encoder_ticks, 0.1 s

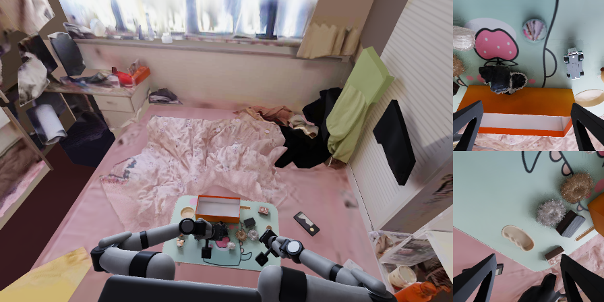R joints -46 87 -75 -133 -49 1 -35, 343 -208 133, 39 16 -91, 53 77 37, 60. L joints -37 58 -60 -134 -66 -22 -73, 365 70 133, 34 -1 -94, -1 100 -1, 83. Camera -122 -30 1197, 71 4 -71, 7 -100 2
1521,3042,1192,534,1488,2055,1649,60,1624,2710,1366,525,1298,1798,1214,83

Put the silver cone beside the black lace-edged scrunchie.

1518,3040,1200,541,1501,2044,1647,62,1619,2711,1366,528,1310,1790,1207,85
